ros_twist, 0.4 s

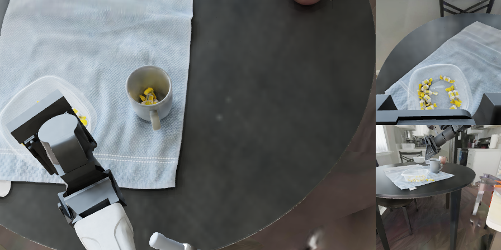R 516 130 148, 80 32 -51, 39 -92 4, 41. Camera 162 -10 1003, 35 -9 -93, -26 -97 0

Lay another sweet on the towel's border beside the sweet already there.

twist: {linear: {x: 0.067, y: 0.022, z: -0.027}, angular: {x: -0.41, y: 0.34, z: -0.77}}
gripper: {position: 0.042}
